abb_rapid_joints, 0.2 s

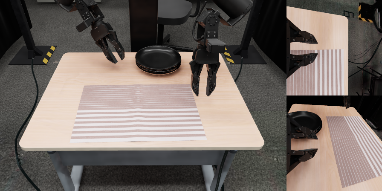R joints 31 -28 10 -113 -69 43 -15, 208 -118 76, 31 50 -81, -10 -83 -55, 33. L joints -12 17 -16 -88 54 67 38, 439 201 80, 35 0 -94, 1 -100 0, 34. Camera 1074 -10 607, -76 0 -65, 1 100 0
T_ROB_R: MoveAbsJ [30.8,-27.7,10.0,-112.7,-68.8,43.4,-14.9], vmax, fine, tool0;
T_ROB_R: g_MoveTo 32.6;
T_ROB_L: MoveAbsJ [-12.4,16.7,-15.7,-88.0,53.6,66.7,38.5], vmax, fine, tool0;
T_ROB_L: g_MoveTo 34.3;

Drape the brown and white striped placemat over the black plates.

T_ROB_R: MoveAbsJ [25.0,-28.1,9.8,-110.9,-69.5,47.0,-19.1], vmax, fine, tool0;
T_ROB_R: g_MoveTo 33.5;
T_ROB_L: MoveAbsJ [-12.9,17.7,-18.1,-86.2,55.7,64.0,39.3], vmax, fine, tool0;
T_ROB_L: g_MoveTo 33.8;
